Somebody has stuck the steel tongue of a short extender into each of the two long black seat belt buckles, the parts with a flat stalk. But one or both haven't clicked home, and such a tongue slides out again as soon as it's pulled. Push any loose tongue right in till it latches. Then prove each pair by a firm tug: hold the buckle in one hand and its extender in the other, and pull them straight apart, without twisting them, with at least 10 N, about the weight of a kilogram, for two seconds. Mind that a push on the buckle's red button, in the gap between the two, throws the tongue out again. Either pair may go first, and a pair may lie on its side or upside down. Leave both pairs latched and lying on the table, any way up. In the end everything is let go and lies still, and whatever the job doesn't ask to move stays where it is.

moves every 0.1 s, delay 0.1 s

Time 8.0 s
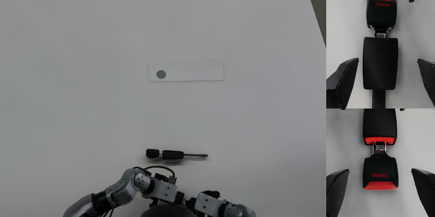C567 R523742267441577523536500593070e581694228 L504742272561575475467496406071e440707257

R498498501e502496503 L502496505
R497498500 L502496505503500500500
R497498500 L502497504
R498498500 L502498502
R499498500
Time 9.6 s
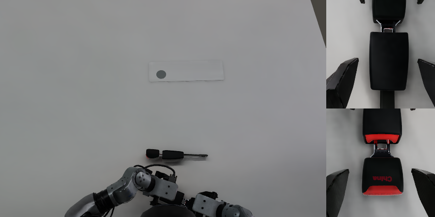C567 R522746267440577523536500593070e580695229 L504746275561576477466499406071e441708257

R501512500 L499512499
R501512500 L499512499
R500510500 L499511499
R500507500 L499508499
R500504500 L499504499
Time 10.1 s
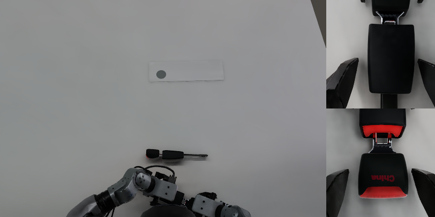C567 R522751267440577523536500593070e580697229 L504750275560576477466499406071e441709256

R500502500500501500460 L499502499499500500460
R500501501500501500460 L499502499499500500460
R500501501500501500460 L499502499499500500460
R500501500500500500460 L499502499499500500460
R500501500500500500460 L499502499499500500460
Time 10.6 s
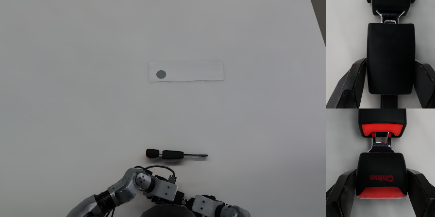C567 R522751267440577523536500593050e579697229 L504750275561576477465499406050e441710256

R500501500500500500460 L499502499499500500460
R499497500501500502490 L500498499498499497490
R499494500502500505490 L501494499496499494490
R496492502503500506490 L503492498496499493490
R494490505504499506490 L505491498497500493490
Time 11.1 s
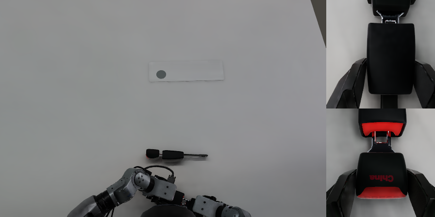C567 R523751267439575525537500593050e579697227 L504750275563574476466498406050e441710256

R493491505503499504490 L506492498498501495490
R492492504502499504490 L507493496499502496490
R491492503502499504490 L507493495499502496490
R491492503502499504490 L507493495500502496490
R490491503503498504490 L508493494500503496490
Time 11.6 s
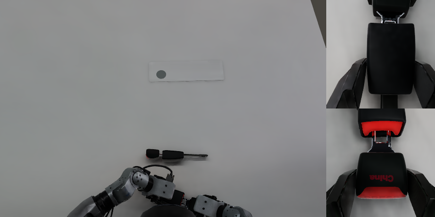C567 R523751268438574525537500593050e580697227 L504750275565572476467498405050e441710255

R489491503503498504490 L509492494500503496490
R488490503503498504490 L508492494499504497490
R488490503503498504490 L509492493499504497490
R488490502503498505490 L510492492500504496490
R489491502503498505490 L510492492500504496490
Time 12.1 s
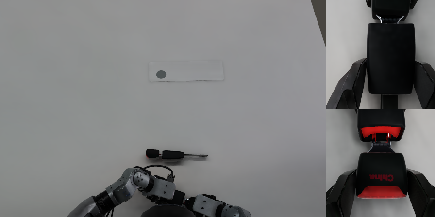C567 R522750268438574525537499593050e579697227 L505749275565572475467497406050e441710255

R490491502503498504490 L509492493500504496490
R490491502503498504490 L509492493500504496490
R490491502503498505490 L509492493500504495490
R490491503503498505490 L509492494500504495490
R490491503503498504490 L509492494500504495490
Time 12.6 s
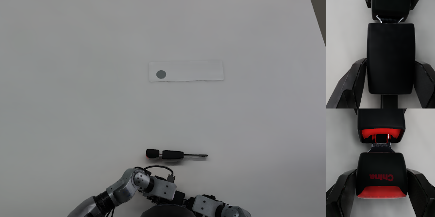C567 R521750268437574525536500593050e579697227 L505749274565572475467497406050e441710255

R492492503502499503490 L508493494500504496490
R495495501 L505495495499502497490
R495496501 L505496495499502497490
R495496502501499503490 L505496495499502497490
R495496502501499503490 L505496496499502497490
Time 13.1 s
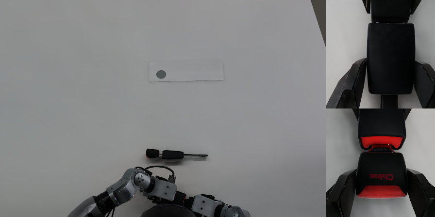C567 R520749268437573525536499593050e579697228 L506749274565571475466498406050e441710255

R496496501 L505496495499502497490
R496496502 L505496495499502497490
R495496502 L505496495499502497490
R495496502 L505496496499502497490
R496496502 L505496496499502497490
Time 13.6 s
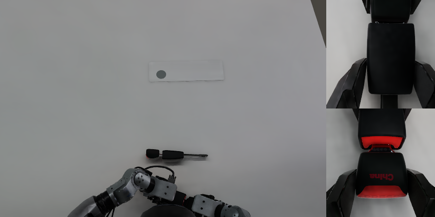C567 R520749268436573525535499594050e579697228 L505749274565571475466498406050e441710255

R496496502 L505496495499502497490
R497497501501500501490 L504497497500501499490
R499498501500500500490 L502497499
R500499501 L501498499501501501490
R500500500499500499490 L500499500
R501501499 L499500501501500502490
R503502499499501498490 L498500501
R503502499499501498490 L498500502501499502490
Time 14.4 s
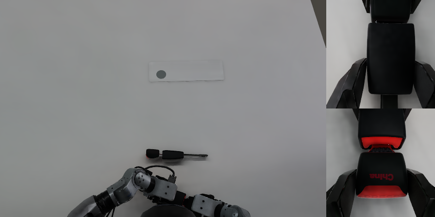C567 R520749268437573525535499594050e579697228 L505748274564573475466498406050e441710256

R504503499498501497490 L497501503
R505504498498501497490 L496502503501499503490
R506505498497501496490 L495502504501499503490
R507505498497501496490 L495503505502498504490
R508506497497501495490 L494503505502498504490
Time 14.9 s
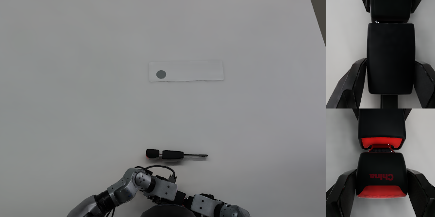C567 R520749268437574525535499594050e579697229 L505748274563574476466498406050e441710256

R509507496497502495490 L494503505502498504490
R510508497497502495490 L493504506501498504490
R511508497497502495490 L492504507502497505490
R511508497496502495490 L492504507502497505490
R511508497496502495490 L493504507501497504490
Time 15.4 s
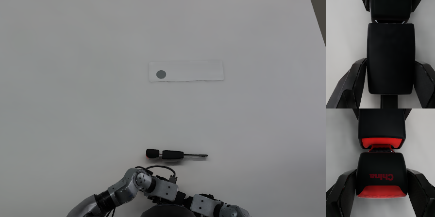C567 R520749268438575524535499594050e579697229 L505748274562575476466498406050e442710256

R511508497497502495490 L493504507501497504490
R511508497497502495490 L493504507501497503490
R511508497497502495490 L493504507501497503490
R510508497497501495490 L493503506501497503490
R510507497497501496490 L493503506501497503490
R509507498498501496490 L494503506501498503490
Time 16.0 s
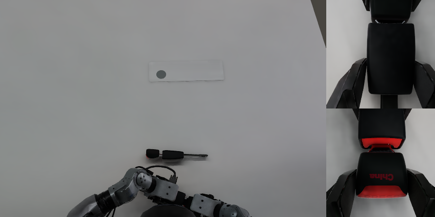C567 R520749268438575524535499594050e579698229 L505748274561575476466498406050e442710257

R508506498498502496490 L494503505501498502490
R508506498498501496490 L494503505501498502490
R508506497498501497490 L495502504
R507506497497501497490 L494502505500498502490
R507506498498501497490 L494503505500498502490
R508506498498501497490 L494503504500498502490
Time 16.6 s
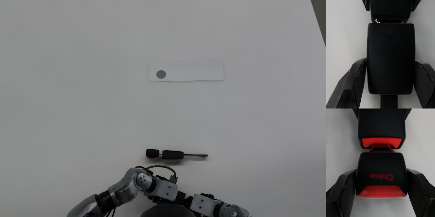C567 R520749268438575524535499594050e579697229 L505748274561575476466499406050e442710257

R508506497498501497490 L495502504501498502490
R507506498498501497490 L495502504501498502490
R508505498498501497490 L494502504500498503490
R508506497498501497490 L494502504500498503490
R508506497498502497490 L494503504500497503490
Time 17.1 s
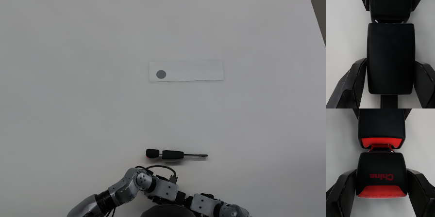C567 R520749268438575524535499594050e579698229 L505748274561575476465499406050e442710257

R508506498498502496490 L495503504501497502490
R508506498498501496490 L495503505501497502490
R508506497498501496490 L494503505501498502490
R508506497497501497490 L494503504500498502490
R508506497498501497490 L494503504500498502490
